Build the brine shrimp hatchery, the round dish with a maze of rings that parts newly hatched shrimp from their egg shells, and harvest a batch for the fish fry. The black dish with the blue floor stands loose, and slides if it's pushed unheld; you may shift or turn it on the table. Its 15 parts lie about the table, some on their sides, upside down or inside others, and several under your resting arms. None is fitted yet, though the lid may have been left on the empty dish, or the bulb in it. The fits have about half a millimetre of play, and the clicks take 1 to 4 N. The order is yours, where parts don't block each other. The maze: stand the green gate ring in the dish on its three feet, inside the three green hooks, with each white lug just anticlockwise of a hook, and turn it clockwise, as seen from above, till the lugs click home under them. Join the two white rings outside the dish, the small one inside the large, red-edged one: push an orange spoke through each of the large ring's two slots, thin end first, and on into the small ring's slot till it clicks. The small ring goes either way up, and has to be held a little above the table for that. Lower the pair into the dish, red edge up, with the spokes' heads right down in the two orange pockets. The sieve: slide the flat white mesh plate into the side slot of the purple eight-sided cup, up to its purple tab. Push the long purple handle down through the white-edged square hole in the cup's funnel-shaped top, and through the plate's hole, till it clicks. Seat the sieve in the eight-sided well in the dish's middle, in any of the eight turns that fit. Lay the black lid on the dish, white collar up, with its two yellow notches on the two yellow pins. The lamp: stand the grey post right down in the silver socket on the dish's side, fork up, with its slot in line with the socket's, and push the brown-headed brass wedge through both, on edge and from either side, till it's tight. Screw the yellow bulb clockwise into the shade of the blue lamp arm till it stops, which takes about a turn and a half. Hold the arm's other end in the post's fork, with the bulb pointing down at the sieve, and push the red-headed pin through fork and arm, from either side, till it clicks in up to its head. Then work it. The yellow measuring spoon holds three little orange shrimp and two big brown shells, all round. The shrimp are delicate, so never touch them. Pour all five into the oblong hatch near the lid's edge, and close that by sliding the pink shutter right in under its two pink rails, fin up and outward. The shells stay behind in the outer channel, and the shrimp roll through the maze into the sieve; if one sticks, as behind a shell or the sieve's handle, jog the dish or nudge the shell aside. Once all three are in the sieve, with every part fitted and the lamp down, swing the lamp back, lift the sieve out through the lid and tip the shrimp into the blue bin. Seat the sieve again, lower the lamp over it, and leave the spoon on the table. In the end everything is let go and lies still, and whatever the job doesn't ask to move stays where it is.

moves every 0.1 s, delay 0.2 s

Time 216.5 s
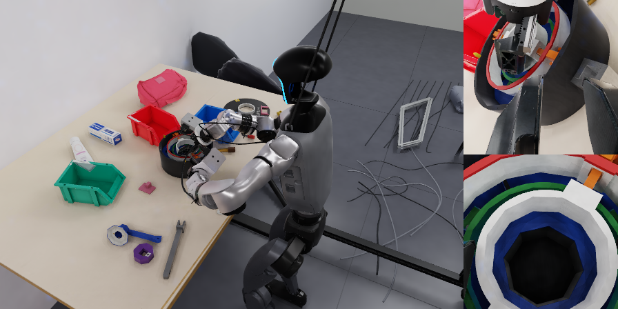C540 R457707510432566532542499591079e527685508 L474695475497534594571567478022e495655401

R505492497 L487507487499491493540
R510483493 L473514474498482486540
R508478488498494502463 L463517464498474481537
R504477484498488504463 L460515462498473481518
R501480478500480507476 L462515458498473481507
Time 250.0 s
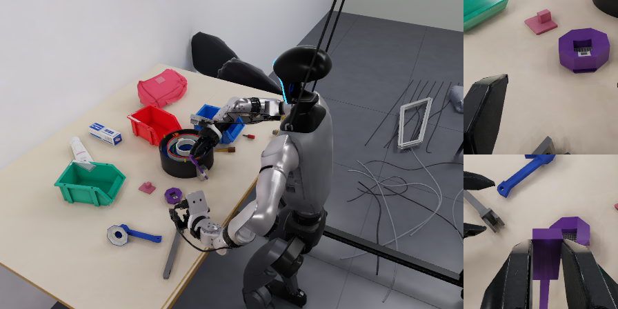C540 R465689473437535430436528572015e532677524 L460705439443522579582518554063e511663392

R474491471505515528490
R481495481506512522490
R487496486505509517490
R494496492504505510490
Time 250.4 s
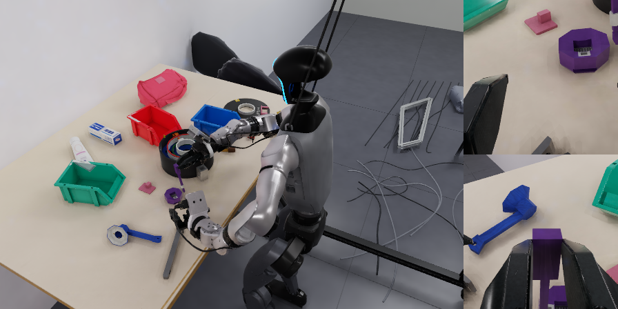C540 R456688461419515443444508582015e529685513 L460705439443522579582518554063e511663392

R498496495503502506490
R500495497502500504490
R501494496501499503490
R501494495
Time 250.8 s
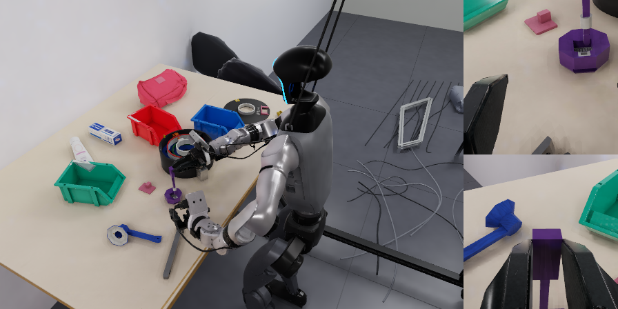C540 R453689460414509449449500586015e529687509 L460705439443522579582518554063e511663392

R501494495
R501494496
R501495497
R501497498
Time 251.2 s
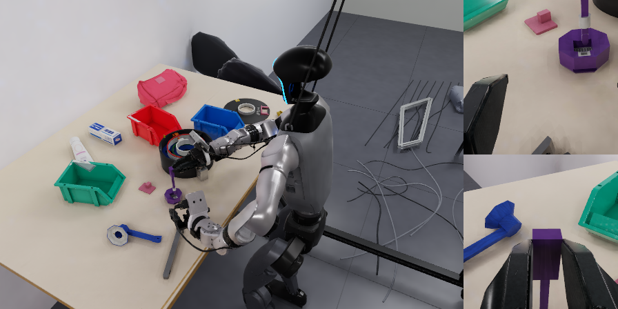C540 R453689459414508450449499586015e529687509 L460705439443522579582518554063e511663392

hold
hold
hold
hold
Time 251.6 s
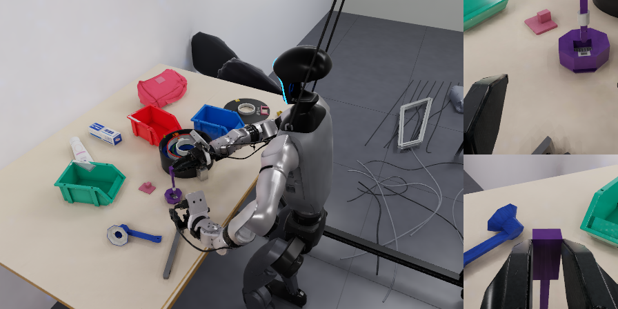C540 R453688459414507449448498586015e529687509 L460705439443522579582518554063e511663392

R500502500500499500490
R500505500
R500507501499499499490
R500509502
R500509502
R500509502
R500507501
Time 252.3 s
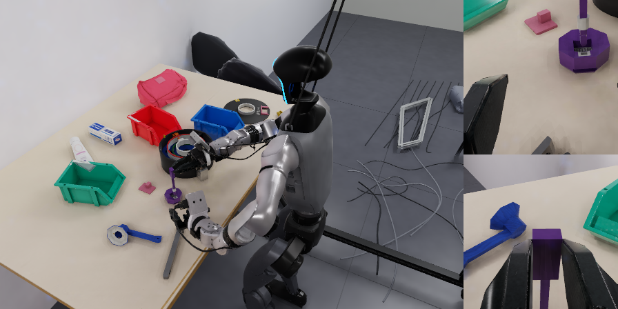C540 R454689458415507447447498585015e529687508 L460705439443523579582518554063e511663392

R500507501
R500507501
R500508501
R500506501
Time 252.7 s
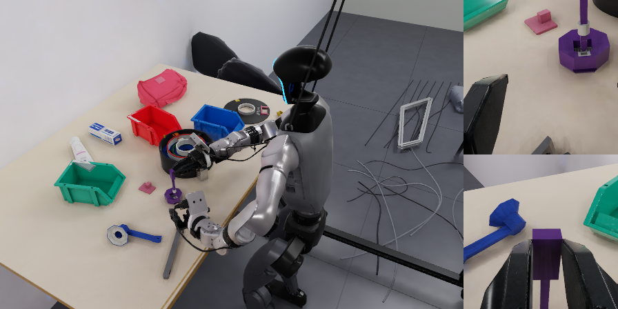C540 R454690459415507447447498585015e529687508 L460705439443523579582518554063e511663392

R500505501
R500504501
R500504501
R501504501
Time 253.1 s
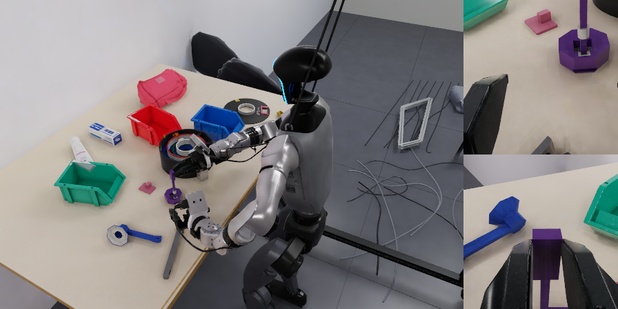C540 R453691458415507447447498585015e529688508 L460705439443523579582518554063e511663392

R501503501
R500502501
hold
hold
R500504500
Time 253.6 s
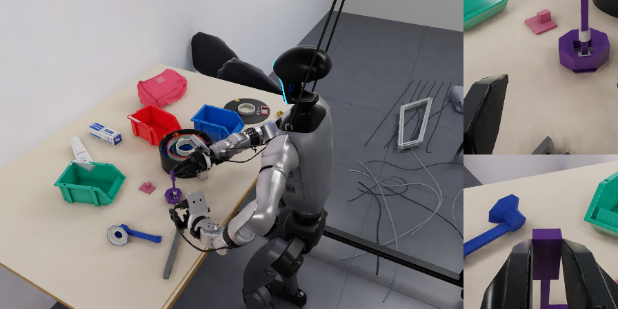C540 R454692459415507448447499585015e530688508 L460705439443523579582518554063e511663392

R500507500
R499509500500499499490
R499509500
R500508500
R500510500
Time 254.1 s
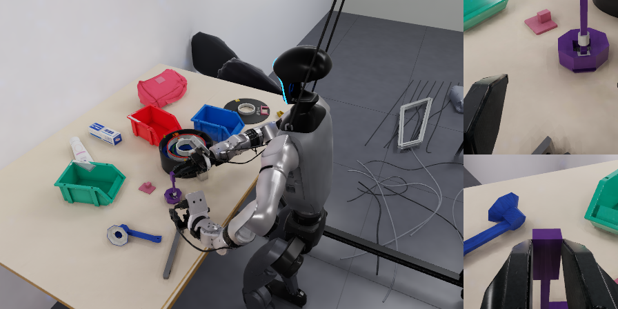C540 R453693459415506447447500585015e530689507 L460705439443523579582518554063e511663392

R501513500502500497490
R501513500502500497490
R500508500
R500507501
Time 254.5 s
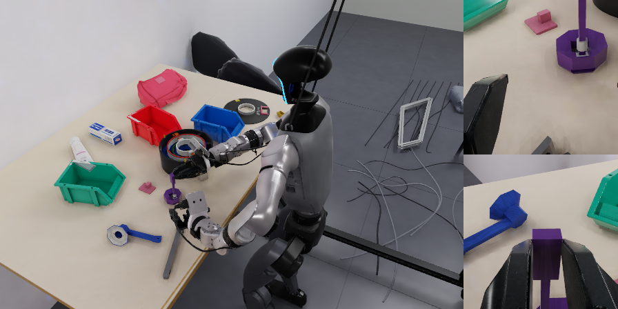C540 R453694458416506446446500584015e530689507 L460705439443523579582518554063e511663392

R500506501
R501505501
R501505501
R500505501
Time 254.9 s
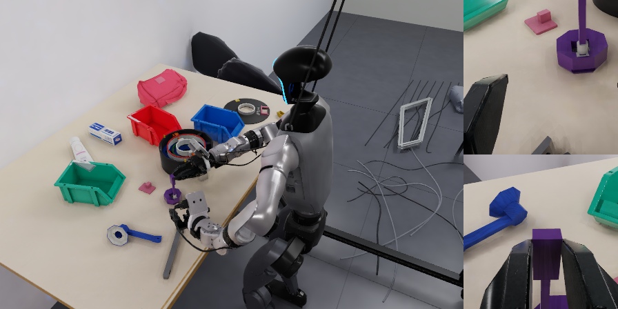C540 R453695458416507446446500584015e530689507 L460705439443523579582518554063e511663392

R500503501
R500503501
R500503501
R500502501
R500502501
R500502500
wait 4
R500491501
R499480502
R499468508498499501490
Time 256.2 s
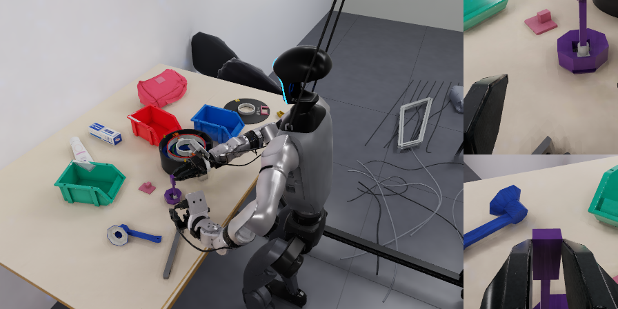C540 R453696458416507446446500584015e530689507 L460705439443523579582518554063e511663392

R497457514495499503490
R497449518494498506490
R497450521494497506490
R497459518494497506490
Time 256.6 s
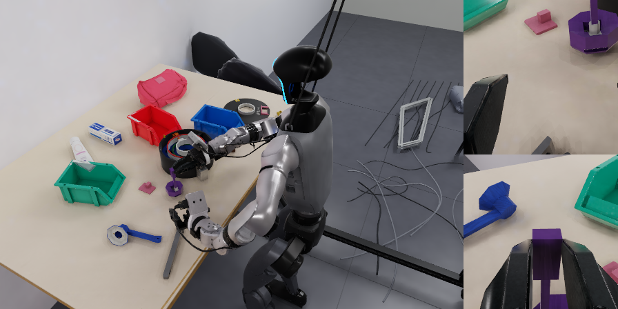C540 R453693463416514448447498585015e529686511 L460705439443523579582518554063e511663392

R498464513494497506490 L501498514503500500500
R499466511494497506490 L501496529507500500500
R499466513495498506490 L503494541509500499500
R499470508496498506490 L504498531506500498500
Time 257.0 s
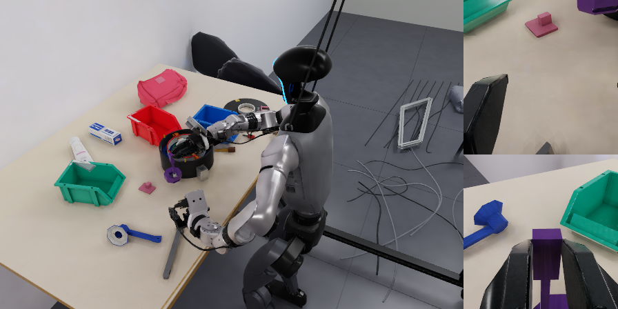C540 R452684470417512446445499584015e529683516 L460705440443522579582518555063e511664392

R500472507496498506490 L505497531506500498500
R500473508496499506490 L505495534507499499500
R500472511496499506490 L507492541508500499500
R500473506496498506490 L507495530505500499500
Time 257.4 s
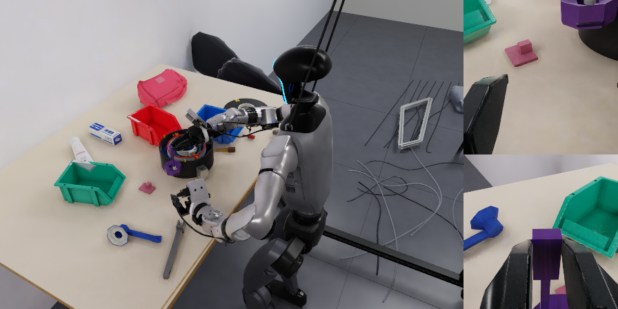C540 R452680475417511445445500583015e530680519 L460703454442514580581512557063e510669393

R500475508496499506490 L507494531505500498500
R499476512497500506490 L507492535506499498500
R500476516497500506490 L508488542508500499500
R500477511497500506490 L508493530505500499500
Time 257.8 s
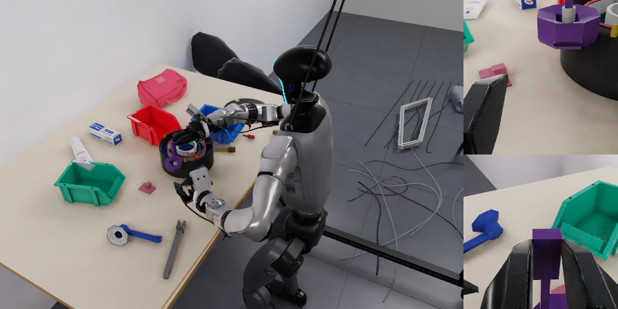C540 R453677478418510443443501582015e530679521 L461700465440508580580506559063e509675396

R501478510496499506490 L508492530504500499500
R501479513497499506490 L509489534505500498500
R502479517497499505490 L511484541506500498500
R501480512496499505490 L509489529504500499500
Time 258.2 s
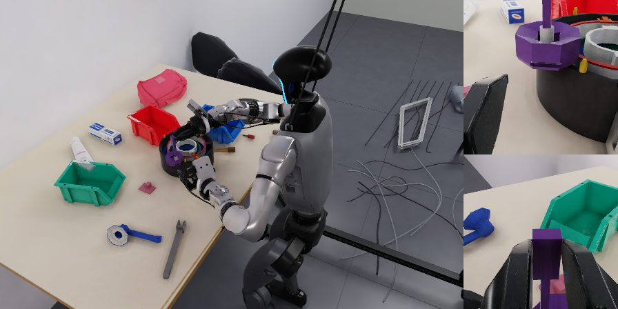C540 R453677482418510444444500583015e532678523 L462698475439505579579501561063e507680400

R504481520496499505490 L509490526503500499500
R507483528496499505490 L509489527504500499500
R510484535497500505490 L509489522503501500500
R510483530496500505490 L506494511
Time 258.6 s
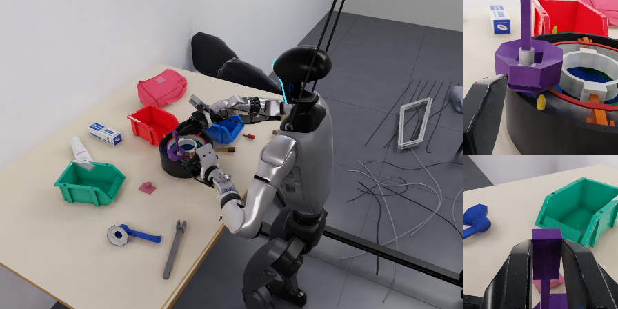C540 R454676489418512443443501582015e534677526 L465694487438502578578495562063e504687407

R509482525496500505490 L504496505
R505481515496500505490 L504494504
R504483513497500506490 L504494504
R503485512497500506490 L504494504502501502500
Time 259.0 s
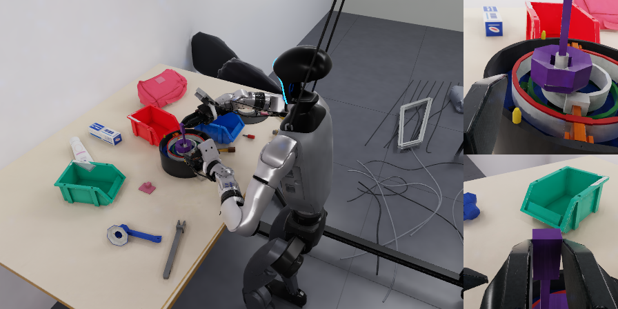C540 R458677500418513444444503583015e540676531 L466693490437502578578494563063e503689410

R503486513497500506490 L503495504
R502484511497500506490 L502496502
R502484510498500506490 L501498501
R502484508498500506490
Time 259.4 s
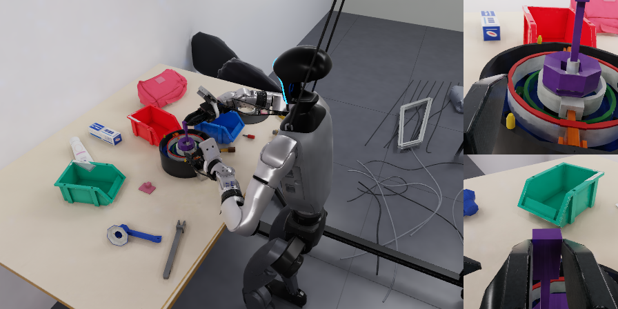C540 R460678504418513444444504583015e542676532 L466692491438500578578495562063e503689411

R500486505498500506490
R499488502498500506490
R498490501498500506490
R498489500498500506490
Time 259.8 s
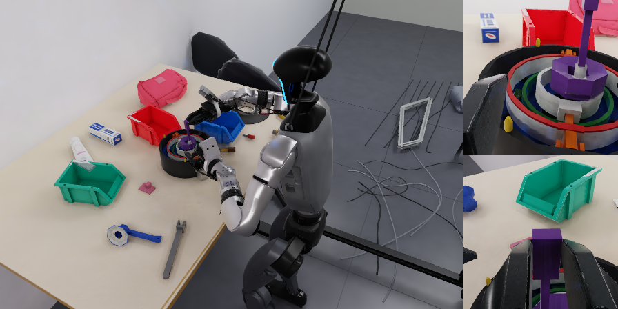C540 R461679506418513444444504583015e543675532 L467692491438500578578495562063e503689411

R498488500499500506490
R499488500499500506490
R499487500499500506490
R499487500499500505490
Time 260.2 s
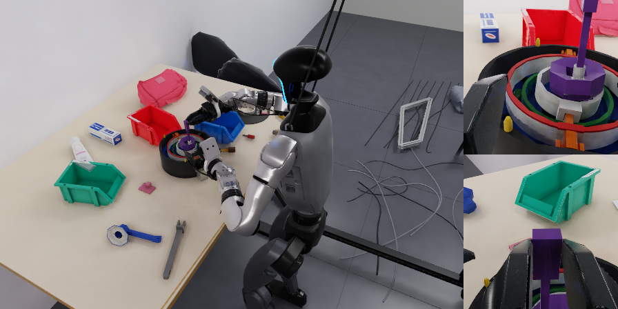C540 R461679506418512444444505583015e543676532 L467692491438500578578495562063e503689411

R499487499499500505490
R499488499499500505490
R499489499499500504490
R499493500
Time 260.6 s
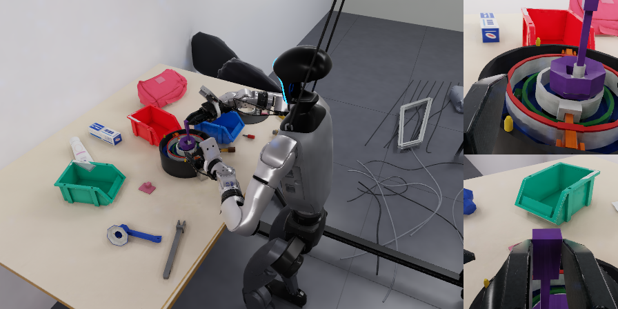C540 R461678506418511444444504583015e543676532 L467692491438500578578495562063e503689411

R499497500
R500498499
R500498500
hold
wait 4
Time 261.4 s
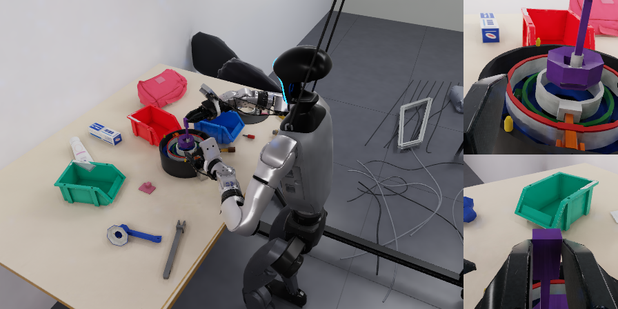C540 R461676506418508444444503583015e543676532 L467692491438500578578495562063e503689411

hold
R502501500500501503490
R503502501500502506490
R504508500501502505490
R503513500502501503490
R501516498
R501520498
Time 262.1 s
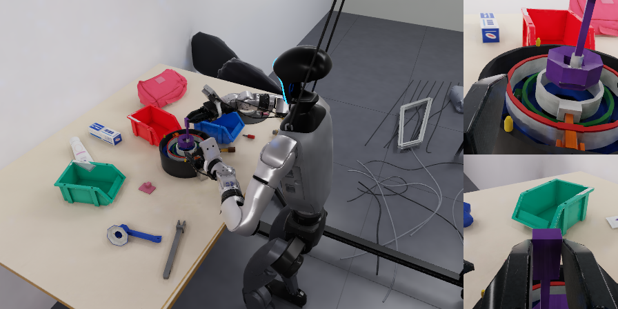C540 R461677506416504445445501584015e545678532 L467692491438500578578495562063e503689411

R500521500
R501520500
R501517499
R502516499
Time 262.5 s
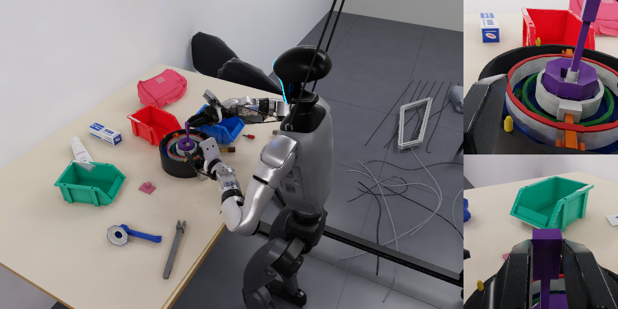C540 R461681506416502446446499584015e546680530 L467692491438500578578495562063e503689411

R502514499
R501514499
R501513498
R501512498
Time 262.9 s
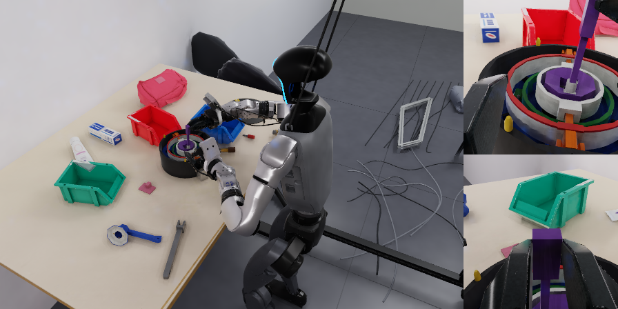C540 R462684506416502446446499584015e546682530 L467692491438500578578495562063e503689411

R502512498
R502511498
R501511497
R501511497
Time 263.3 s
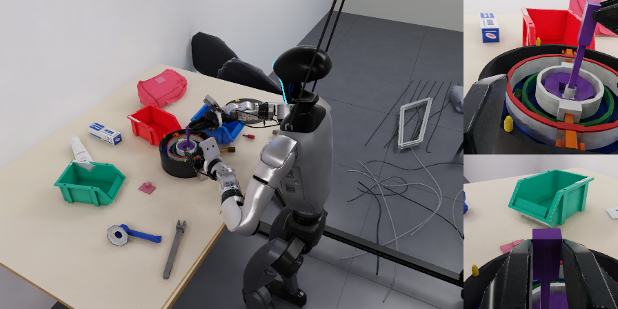C540 R462686506416502446446499584015e546682529 L467692491438500578578495562063e503689411

R501510497
R502509498
R502508498
R502508498
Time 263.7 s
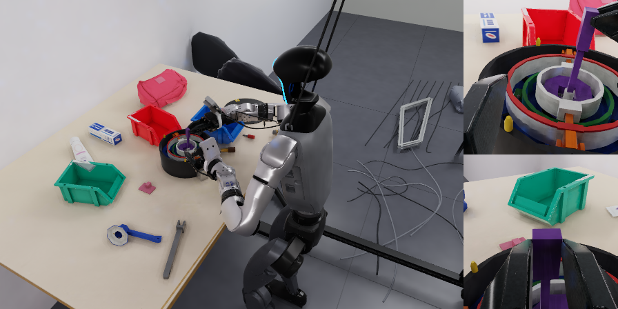C540 R461687506416502446446499584015e546683529 L467692491438500578578495562063e503689411

R502507498
R501507498
R501506498
R501504499
R501502499
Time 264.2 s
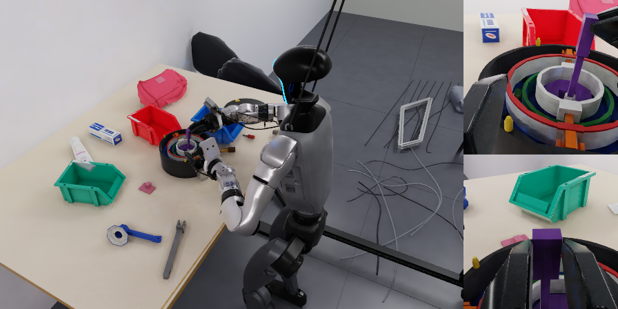C540 R462688506416503446446499584015e546683529 L467692491438500578578495562063e503689411

hold
hold
R500504499
R500507499
R500510500
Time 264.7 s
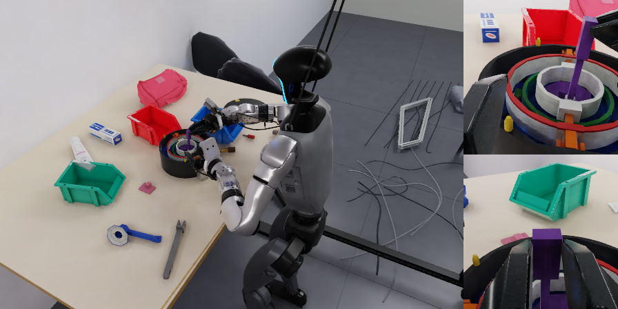C540 R462689506416503446446499584015e546683528 L467692491438500578578495562063e503689411

R500510500
R500512500
R500510500
R500507500
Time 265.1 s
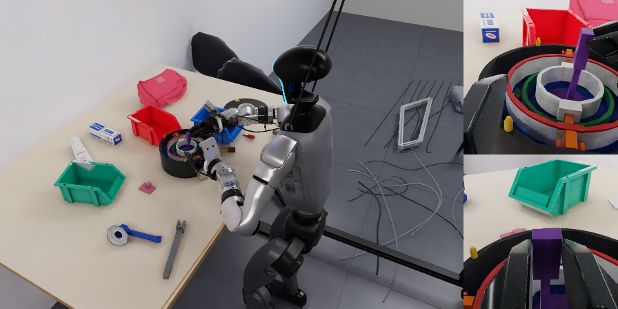C540 R462691506416503446446499584015e546684528 L467692491438500578578495562063e503689411

R500507500
R500507499
R500506499
R500503499
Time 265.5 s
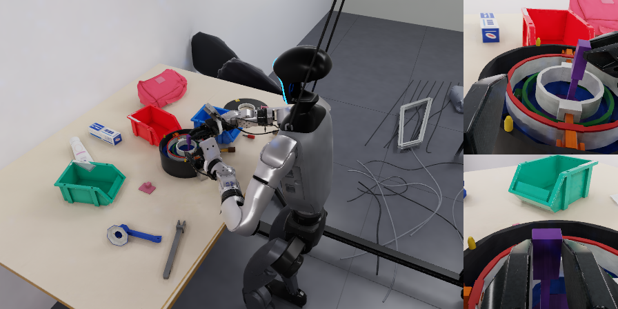C540 R462694506416503446446499584015e545685527 L467692491438500578578495562063e503689411

hold
hold
hold
R500501500500500499514
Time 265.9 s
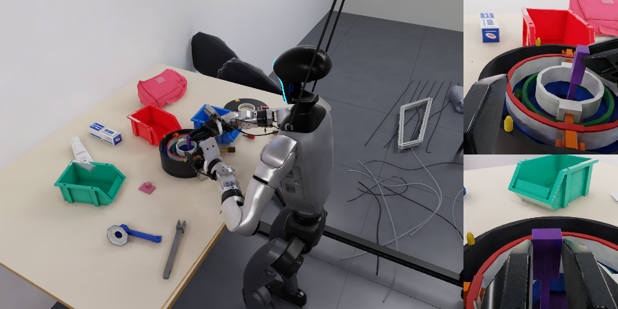C540 R462695506416503446446499584015e545686526 L467692491438500578578495562063e503689411

R500501500500500499512
R500501500499500500509
hold
hold
hold
